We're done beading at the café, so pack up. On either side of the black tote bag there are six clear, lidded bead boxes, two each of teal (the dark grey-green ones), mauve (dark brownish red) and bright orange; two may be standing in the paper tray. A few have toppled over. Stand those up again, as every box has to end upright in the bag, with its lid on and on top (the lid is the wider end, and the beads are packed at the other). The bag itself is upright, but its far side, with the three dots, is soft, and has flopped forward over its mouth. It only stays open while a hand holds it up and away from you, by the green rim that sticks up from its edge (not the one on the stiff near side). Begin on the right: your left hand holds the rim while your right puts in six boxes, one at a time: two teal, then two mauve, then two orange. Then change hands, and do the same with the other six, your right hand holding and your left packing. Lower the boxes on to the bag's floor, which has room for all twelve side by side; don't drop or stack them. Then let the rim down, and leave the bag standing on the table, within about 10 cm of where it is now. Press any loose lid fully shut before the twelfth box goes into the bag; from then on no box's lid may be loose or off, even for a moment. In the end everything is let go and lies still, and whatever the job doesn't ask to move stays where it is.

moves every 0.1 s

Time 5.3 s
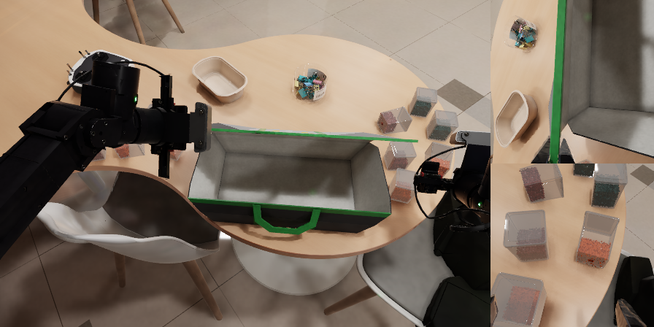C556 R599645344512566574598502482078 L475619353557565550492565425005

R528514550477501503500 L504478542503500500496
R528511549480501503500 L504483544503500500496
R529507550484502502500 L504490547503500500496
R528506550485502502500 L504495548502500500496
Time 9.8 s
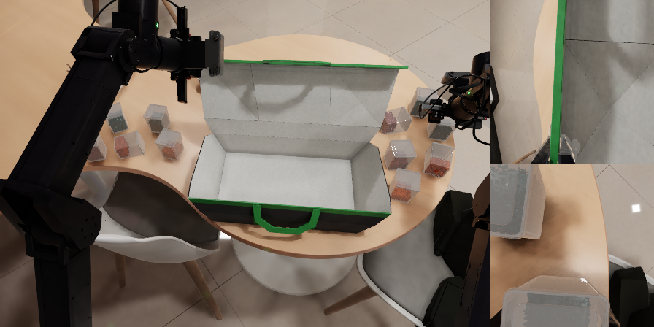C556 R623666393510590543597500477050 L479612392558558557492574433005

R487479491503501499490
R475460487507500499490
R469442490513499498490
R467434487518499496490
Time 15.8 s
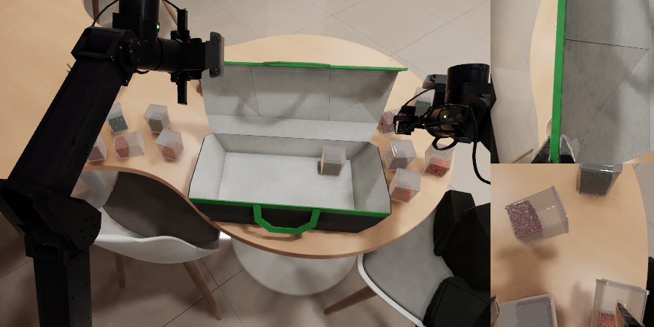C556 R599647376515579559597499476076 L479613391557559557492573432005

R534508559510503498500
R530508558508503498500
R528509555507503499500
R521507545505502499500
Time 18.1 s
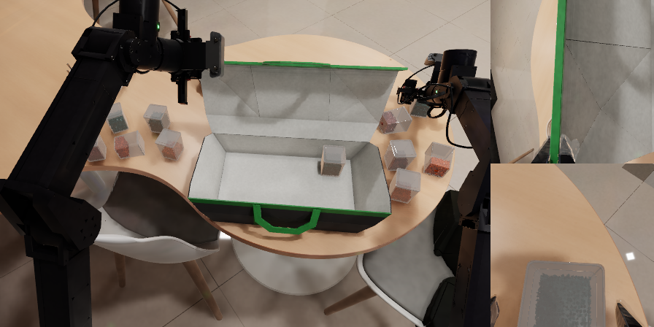C556 R616663413520571567596500471076 L479613391557559557492573432005

R505518513
R502509507499499500485
R501505502498499500485
R501502499498500500466
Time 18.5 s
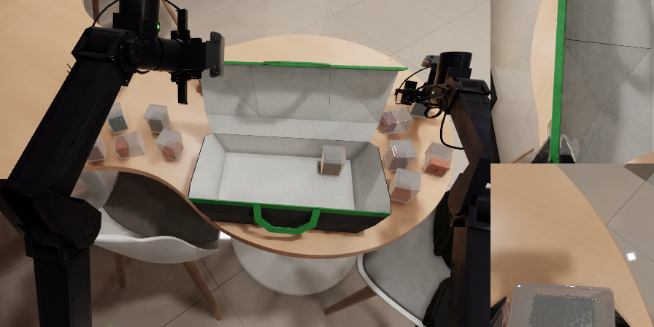C556 R617666416519571567596501472056 L479613391557559557492573432005

R501501498499500499474
R500502497499500499486
R500502497498500499487
R500503497498500500487
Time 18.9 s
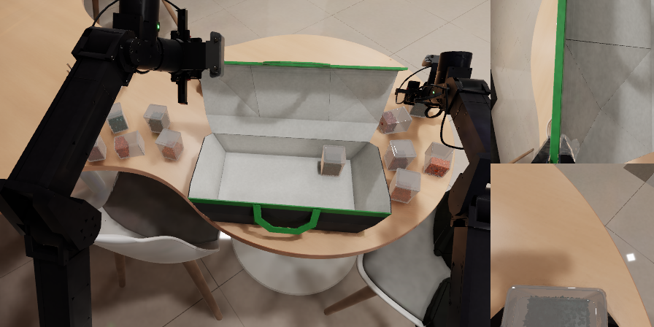C556 R617666416519571567596500472050 L479613391557559557492573432005

R500503497498500500487
R499488492501499499490
R498474485502498499490
R493454475506495498490
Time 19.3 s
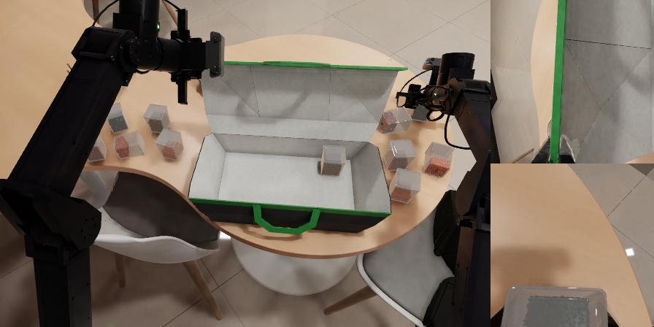C556 R616664410519574565596499473050 L479613391557559557492573432005

R488435472513492497490
R480428468516488497490
R473434465515486497490
R467449459510483498490
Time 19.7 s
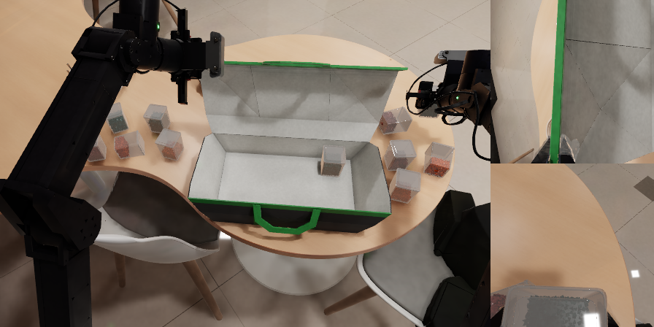C556 R608644394510566575599500487050 L479613391557559557492573432005

R464458455507481499490
R458463455506481499490
R454467456506482499490
R447473461507486500490
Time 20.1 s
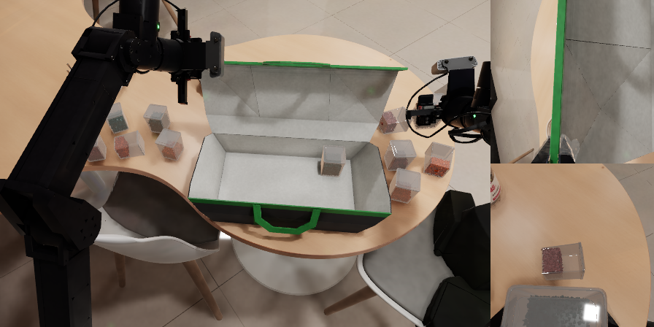C556 R594633375495562578600500507050 L479613391557559557492573432005

R439478466507489501490
R435481475509494501490
R436482482511499501490
R435486488512504502490
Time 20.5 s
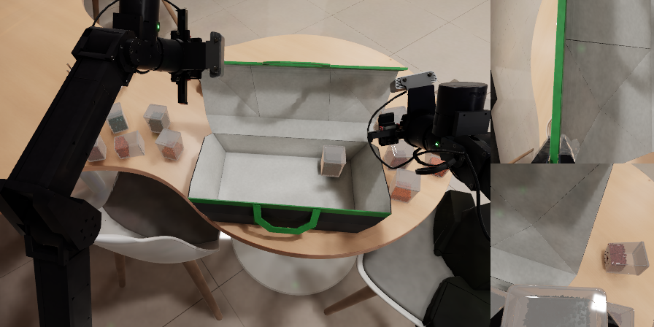C556 R568630364488557581599499516050 L479613391557559557492573432005

R435487492513507503490
R436493496511510503490
R437496498509512503490
R444512502502513503490
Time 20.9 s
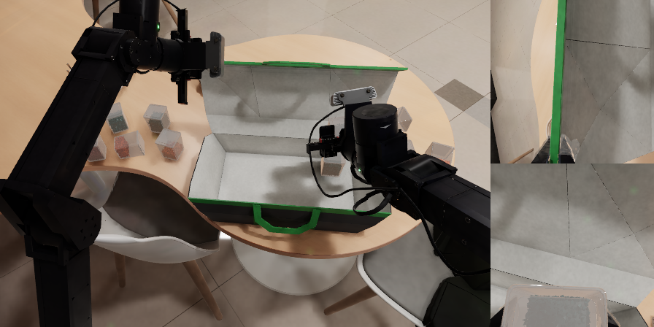C556 R542632360494551586600498508050 L479613391557559557492573432005

R449525505496514503490
R467536510488514503490
R482544511483513502490
R496540510483511502490
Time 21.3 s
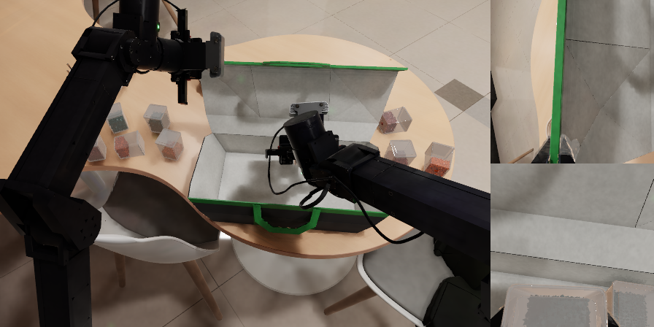C556 R528647363505565575600499495050 L479613391557559557492573432005

R503532508486508502490
R502513505493505502490
R500501504499502502490
R499495503
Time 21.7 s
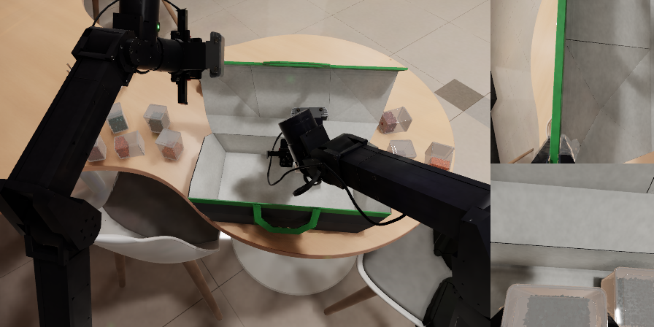C556 R530654364509573567599498490050 L479613391557559557492573432005

R498494504
R498495504
R498495504
R498495503
R499496502
